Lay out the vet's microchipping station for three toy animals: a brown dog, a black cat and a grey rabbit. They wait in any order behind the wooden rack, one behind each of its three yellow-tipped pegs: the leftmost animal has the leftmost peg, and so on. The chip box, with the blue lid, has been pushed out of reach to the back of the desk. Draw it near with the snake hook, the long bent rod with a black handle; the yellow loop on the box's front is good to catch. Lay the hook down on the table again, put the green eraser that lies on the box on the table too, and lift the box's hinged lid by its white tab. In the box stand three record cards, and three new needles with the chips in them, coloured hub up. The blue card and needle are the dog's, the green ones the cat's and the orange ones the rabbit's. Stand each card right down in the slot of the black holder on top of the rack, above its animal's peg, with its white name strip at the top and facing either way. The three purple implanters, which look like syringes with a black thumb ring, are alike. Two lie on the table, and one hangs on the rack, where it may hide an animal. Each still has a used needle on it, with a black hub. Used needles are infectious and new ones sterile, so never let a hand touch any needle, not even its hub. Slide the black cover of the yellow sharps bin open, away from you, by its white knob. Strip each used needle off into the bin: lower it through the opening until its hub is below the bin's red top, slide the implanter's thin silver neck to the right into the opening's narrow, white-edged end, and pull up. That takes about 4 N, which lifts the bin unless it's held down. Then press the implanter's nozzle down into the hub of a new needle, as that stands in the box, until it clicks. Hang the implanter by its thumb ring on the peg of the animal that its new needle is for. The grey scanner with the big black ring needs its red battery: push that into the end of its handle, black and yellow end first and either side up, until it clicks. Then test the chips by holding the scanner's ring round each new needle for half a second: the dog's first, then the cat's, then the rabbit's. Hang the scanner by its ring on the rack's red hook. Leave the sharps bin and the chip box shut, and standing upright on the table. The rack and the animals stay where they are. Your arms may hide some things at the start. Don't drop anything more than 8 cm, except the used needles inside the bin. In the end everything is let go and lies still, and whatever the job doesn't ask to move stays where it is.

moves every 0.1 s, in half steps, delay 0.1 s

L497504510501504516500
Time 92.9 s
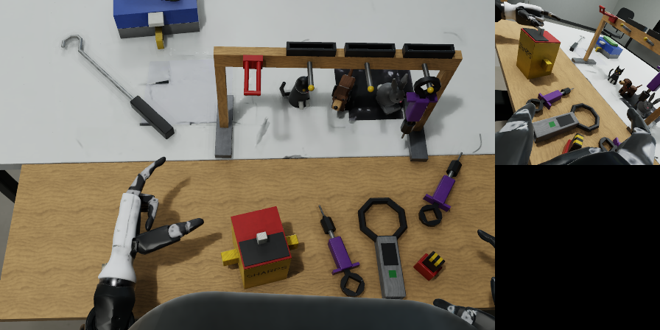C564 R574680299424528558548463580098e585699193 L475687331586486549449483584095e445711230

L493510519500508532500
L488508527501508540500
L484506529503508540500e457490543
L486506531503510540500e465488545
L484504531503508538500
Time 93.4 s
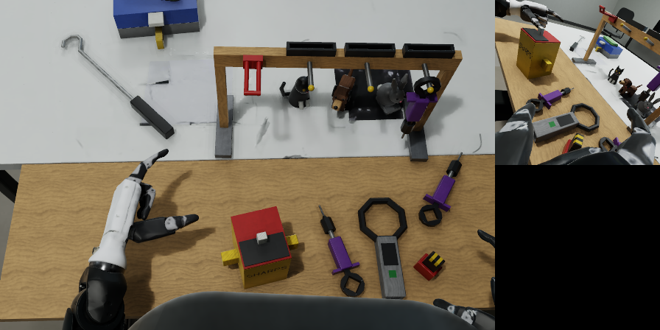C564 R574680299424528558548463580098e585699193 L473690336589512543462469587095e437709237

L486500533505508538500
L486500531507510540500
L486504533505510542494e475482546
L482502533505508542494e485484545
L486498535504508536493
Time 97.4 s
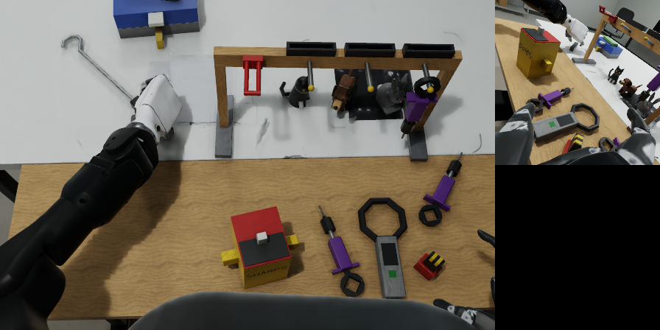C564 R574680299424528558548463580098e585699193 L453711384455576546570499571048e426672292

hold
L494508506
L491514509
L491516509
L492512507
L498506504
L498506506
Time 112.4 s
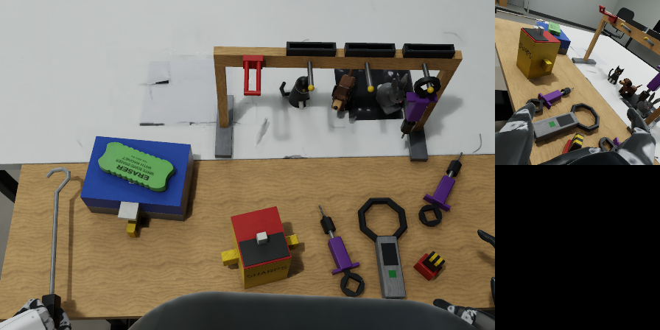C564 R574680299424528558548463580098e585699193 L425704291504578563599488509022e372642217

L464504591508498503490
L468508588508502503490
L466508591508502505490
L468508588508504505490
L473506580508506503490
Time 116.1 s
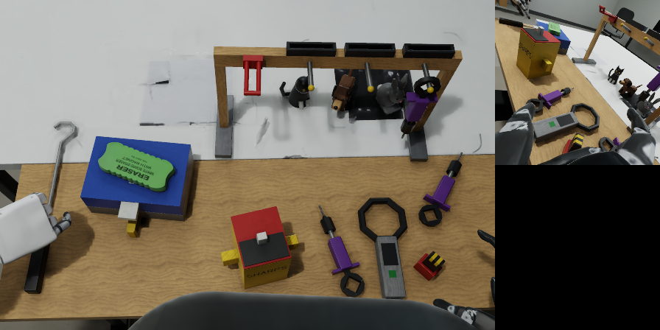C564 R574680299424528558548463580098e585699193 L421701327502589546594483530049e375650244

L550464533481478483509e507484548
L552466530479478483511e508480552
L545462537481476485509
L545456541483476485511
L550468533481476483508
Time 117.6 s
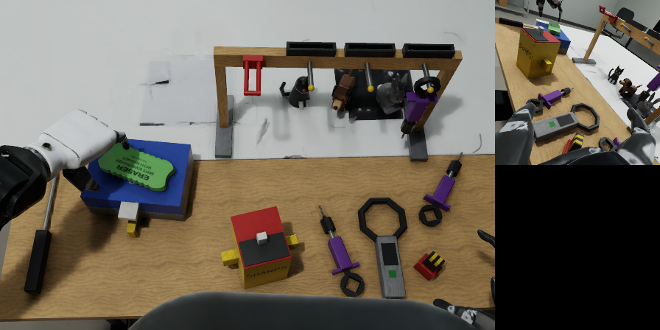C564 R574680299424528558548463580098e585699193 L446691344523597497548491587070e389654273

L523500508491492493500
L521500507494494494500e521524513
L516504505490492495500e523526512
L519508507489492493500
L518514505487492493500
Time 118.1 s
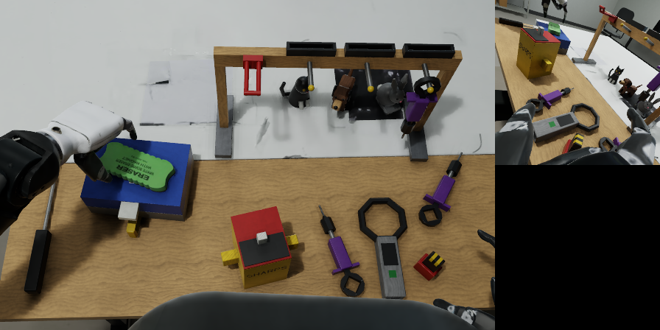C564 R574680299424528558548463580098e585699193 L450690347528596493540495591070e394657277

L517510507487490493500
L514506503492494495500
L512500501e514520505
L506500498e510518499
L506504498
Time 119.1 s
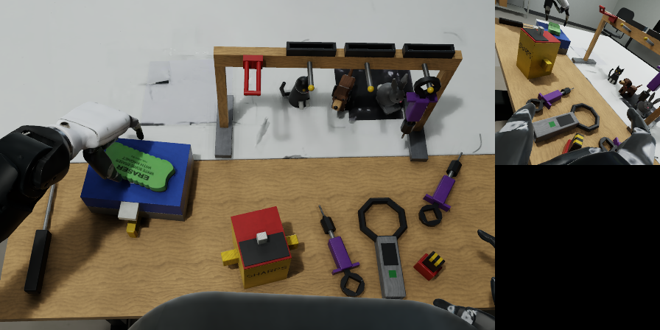C564 R574680299424528558548463580098e585699193 L452691348532594489536499593070e397661279

hold
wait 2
L504510498
L506516496
L506520496500502500500
L506520498
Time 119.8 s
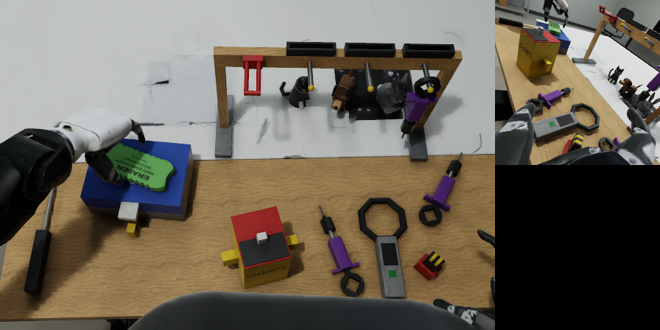C564 R574680299424528558548463580098e585699193 L453694347532594488536500593070e398663279

L504514500e514528495
L504512500e516532495
L510516495
L510520493
L504512498
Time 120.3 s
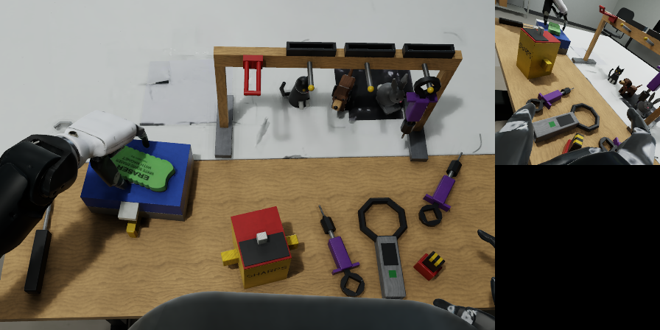C564 R574680299424528558548463580098e585699193 L454697347532594488537500593070e400667278

L502506500500500500460e510516497
L500500502500500500460e508514499
L502502500500500498460
L502502500500500500460
L500500500500500500460
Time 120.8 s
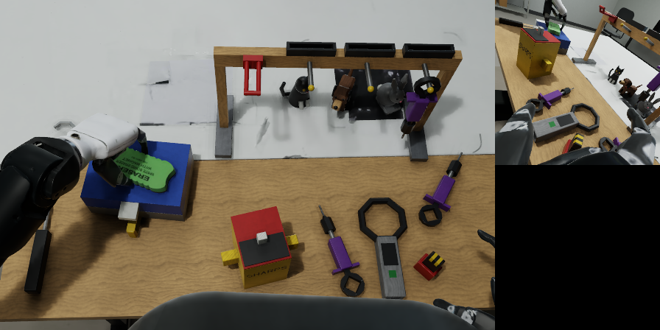C564 R574680299424528558548463580098e585699193 L454698347532594488537500593050e401669278

L500498502500500500460
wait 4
L496478522504494500490
L491458547506488502490
L487458569508480501490
L487464579510478499490
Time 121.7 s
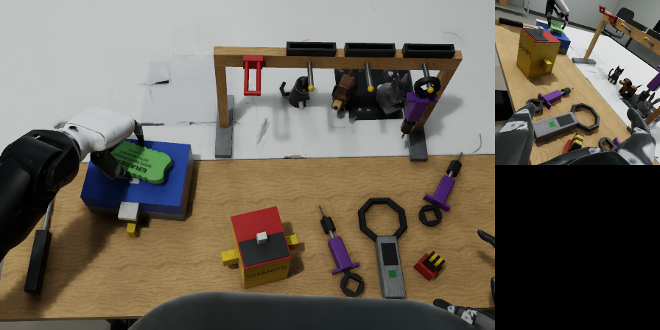C564 R574680299424528558548463580098e585699193 L452694353531595492530499595049e404668281

L491478573508480499490e543500535
L491492571506478500490e550510533
L495506569502474496490
L498512558502478496490
L494524557502476496490
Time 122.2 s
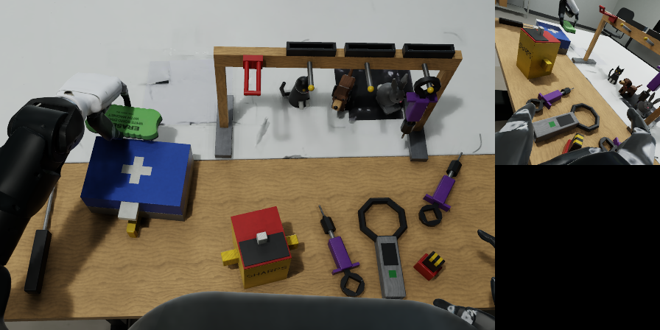C564 R574680299424528558548463580098e585699193 L447694369532595502509495599049e413668288

L490536555500474498490e560518524
L493542547498476498490e564520522
L508548534495482492490
L510548525494488494490
L502540522496488496490
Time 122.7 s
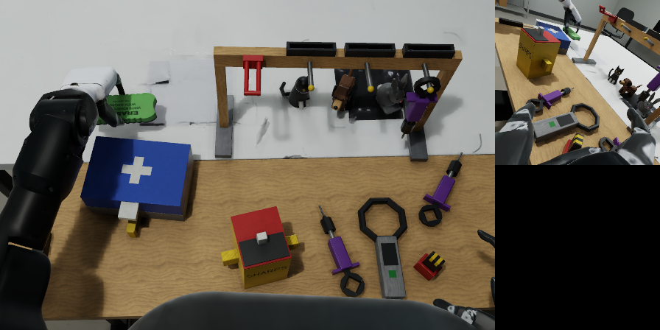C564 R574680299424528558548463580098e585699193 L443705379532594506490497599049e424671292

L499530520498490498490e541506513
L503518516498492498490e537506509
L513516509498496494490
L513514507
L504512506
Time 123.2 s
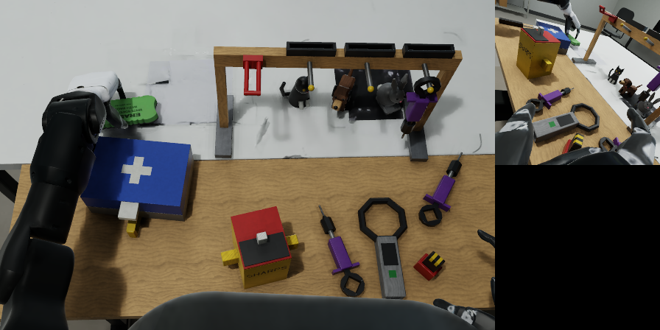C564 R574680299424528558548463580098e585699193 L443711382533594506484499599049e430671294

L500512504500498498490
L502512506
L502510506e520506503
L504508506500498498490e522506502
L508506503500498496523
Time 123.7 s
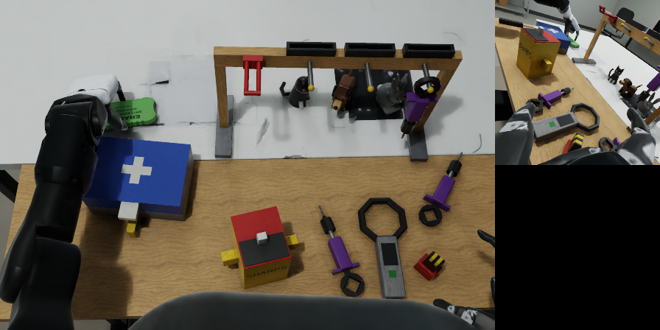C564 R574680299424528558548463580098e585699193 L442714383533594507482499598049e433672295

L508504499500500498523
L504498502500500500519
L502498502500500500506
hold
hold
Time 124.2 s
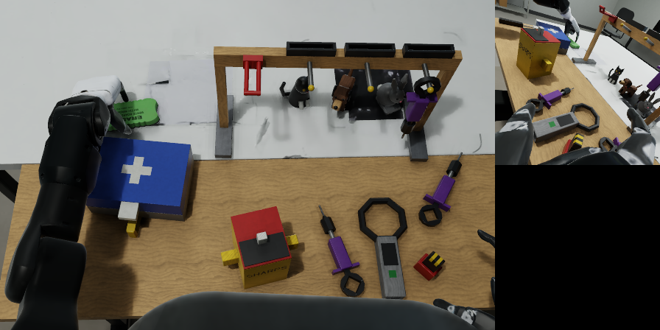C564 R574680299424528558548463580098e585699193 L443715383534594506482500598062e434672295

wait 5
L492468499502500500500
L484436497504500500500
L476412496518502499500
L471410492528504498500
L472426470532506500500
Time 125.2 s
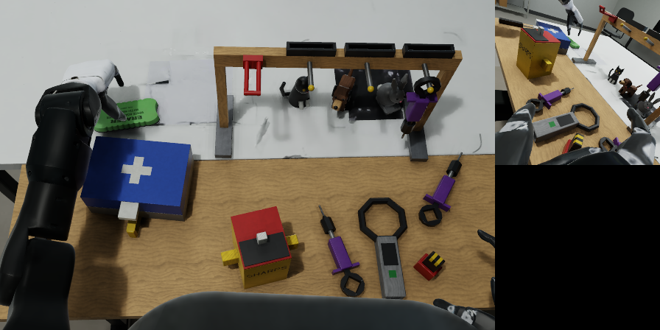C564 R574680299424528558548463580098e585699193 L442698384535592516486488598062e429674292

L474444450534508500500e463564434
L479464431530508498496e475574424
L488486421524508498500
L497500424518508501500
L501504422514508501500
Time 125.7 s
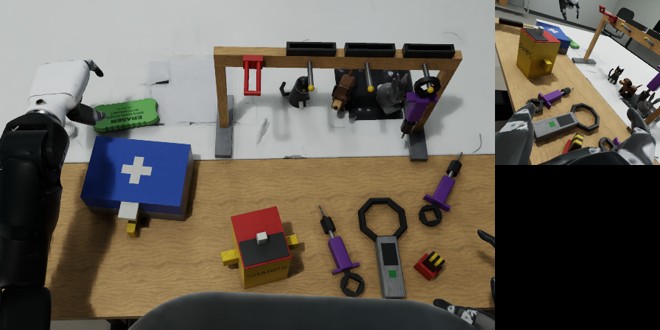C564 R574680299424528558548463580098e585699193 L439685371538585537491464593062e422686278

L502502420512506499500e499554428
L504504416512506501500e507554425
L506512443506504500500
L514520443502504500493
L515514433504504500493
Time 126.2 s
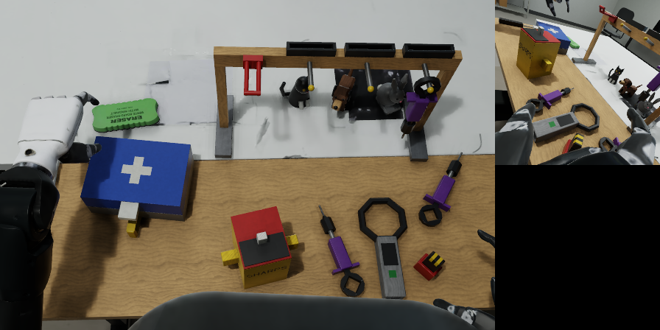C564 R574680299424528558548463580098e585699193 L440684356539581543495455589060e422695264

L518510419508506501500
L508516443e517530449
L510524443502502500500e524532446
L520524434504502502500
L527528420506504504500
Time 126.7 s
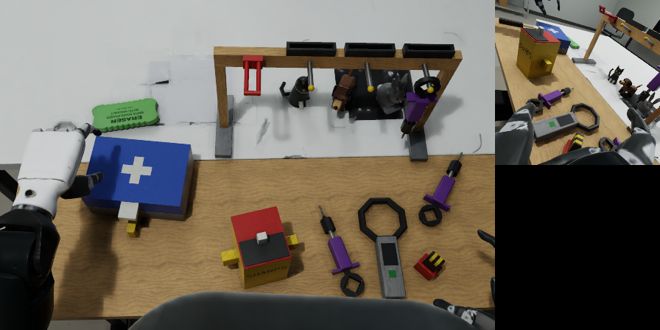C564 R574680299424528558548463580098e585699193 L443684342539579548499449586057e424701252

L516526447
L515538449506502502491
L516542447512502503491
L520552438510502503500
L513546455504502502500
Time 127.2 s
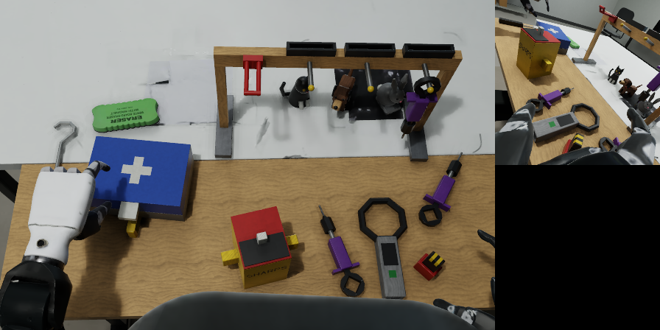C564 R574680299424528558548463580098e585699193 L447690331537574556502439579047e428707237

L512544469508502501500
L509540479512500503500
L511544479510500503500
L509542481508500501500
L509532485506500502500
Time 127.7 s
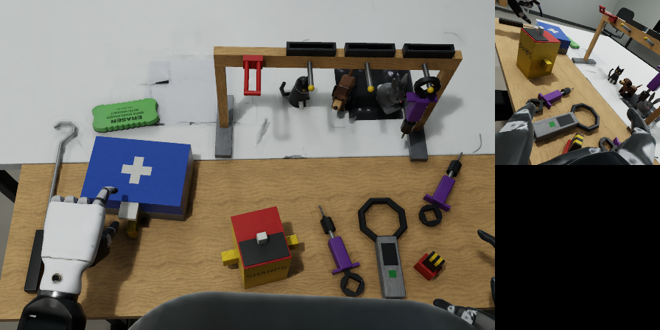C564 R574680299424528558548463580098e585699193 L448696327535567565504430571047e432709224

L509526489508500501500
L514520493512500501500
L514524495512500501500
L514524497512500501500
L512520497510500501500
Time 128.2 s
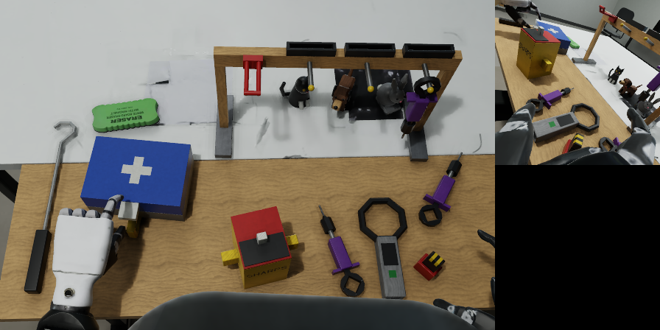C564 R574680299424528558548463580098e585699193 L450699327533560573505422562047e436709219

L510516495
L506510496e494498494
L504506496e490498497
L502504496
L500502496
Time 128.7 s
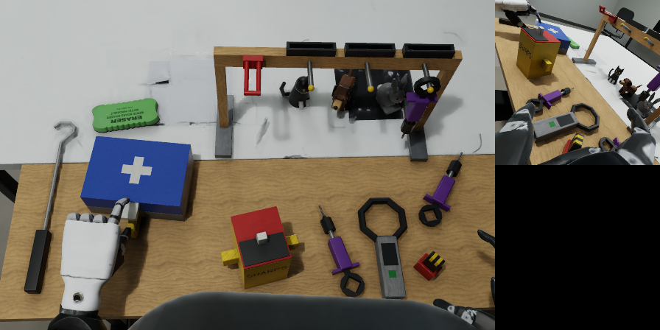C564 R574680299424528558548463580098e585699193 L451701326533559574506421561047e437709218

hold
hold
hold
hold
hold
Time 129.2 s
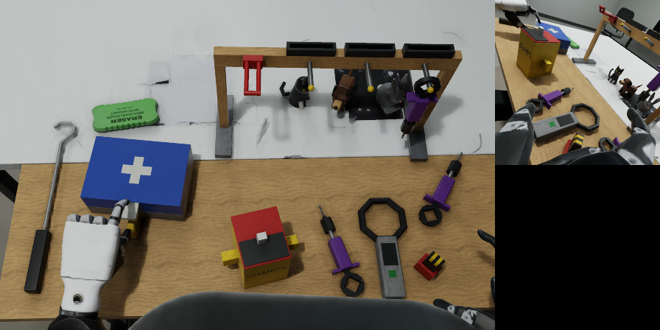C564 R574680299424528558548463580098e585699193 L451702326533559574505421561047e436709219

L500498522
L501496542
L501474550492502499495
L503454548486506497495
L503426548482508495494
L501416550478510496500
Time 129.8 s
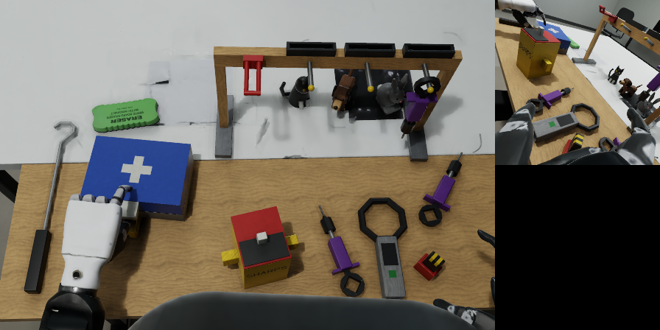C564 R574680299424528558548463580098e585699193 L452700333538569562505431573041e433708231

L502406558478510496500
L501406566476510496500
L501414574476508494494
L502418582476506494494
L504432586474506494500
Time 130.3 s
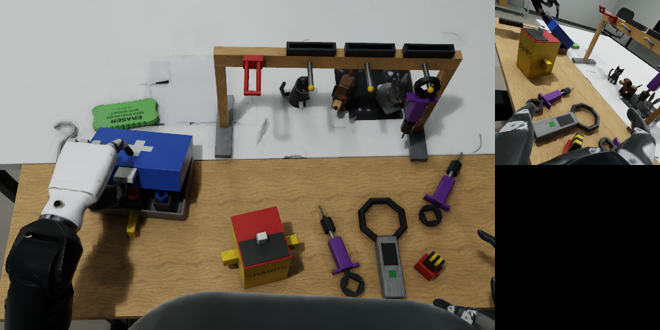C564 R574680299424528558548463580098e585699193 L453687345547580537507455589033e427700257

L506436590475506492500
L502456562486502495500
L502468558486502495500e491444567
L506482556479504493500e490442563
L500482558480502495500
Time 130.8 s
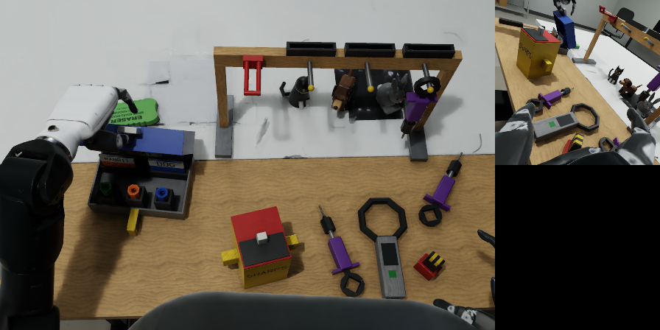C564 R574680299424528558548463580098e585699193 L455679360554582519509472596033e426688278

L498484536488500499500
L502488530492500499500
L504494528492502497500
L506496528490502497500e494466526
L508492524492502499500e492466525
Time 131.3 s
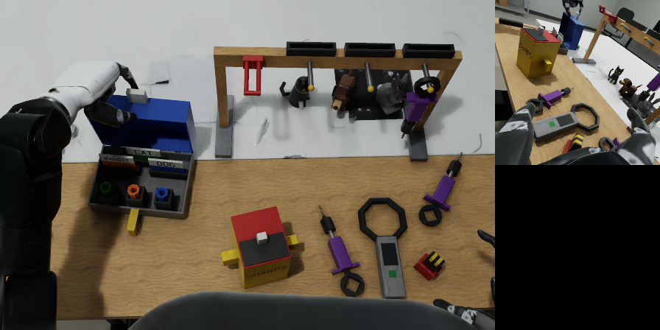C564 R574680299424528558548463580098e585699193 L455680367556582510509483598033e426679286

L502492522494500500500
L500492522496500498500
L503494520496502498500
L503494520496502498500
L505494516
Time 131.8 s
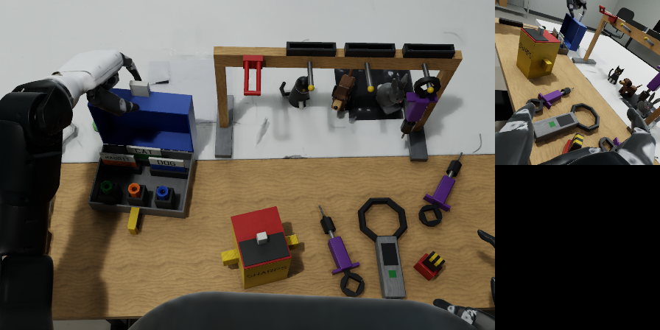C564 R574680299424528558548463580098e585699193 L455680371558582504509489599033e425674290

L503494510
L502492506e492488505
L502494504e492490503
L498494502
L498494502
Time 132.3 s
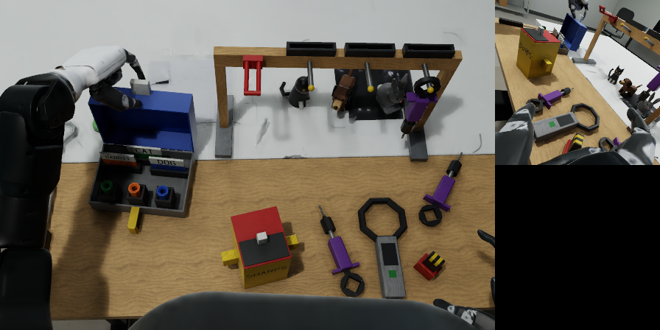C564 R574680299424528558548463580098e585699193 L456680372558582503510489599033e425672291

L500496502
hold
hold
hold
hold
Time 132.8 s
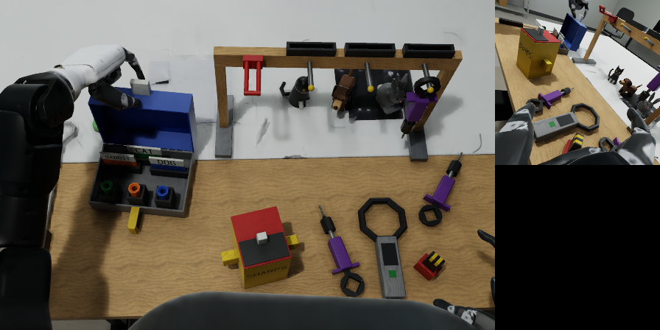C564 R574680299424528558548463580098e585699193 L456679372558582504510489599033e424672291

hold
L489472493
L477444486498502500500
L467458464498508502500
L462484448500510506500
L466508448499510508500e437500464
L464538448495506510493e435504456
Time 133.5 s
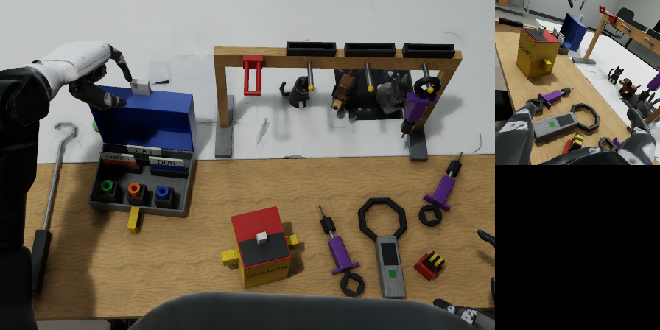C564 R574680299424528558548463580098e585699193 L452672364557582499518490598033e417670289

L453554451495502516493
L452560447495502516500
L471546462495502510500
L474552474495498512500e464504466
L471560480497496514495e464502466
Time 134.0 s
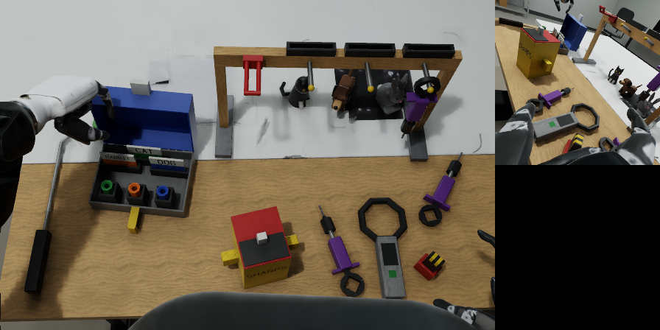C564 R574680299424528558548463580098e585699193 L445682356548588496520493598026e408673281

L464564478495494516495
L469550480495494510500
L483542493497494508500
L488538505497492508500
L492536507497492508500
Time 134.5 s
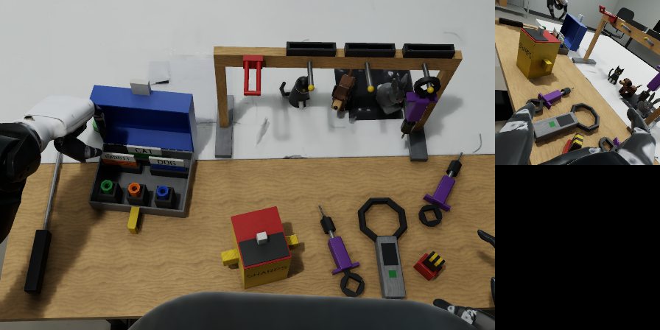C564 R574680299424528558548463580098e585699193 L440692354539592497515496599022e404674276

L496530506496494506500
L498524504498496504500
L498520504498496502500
L498520504498496502500
L498522502496496504500
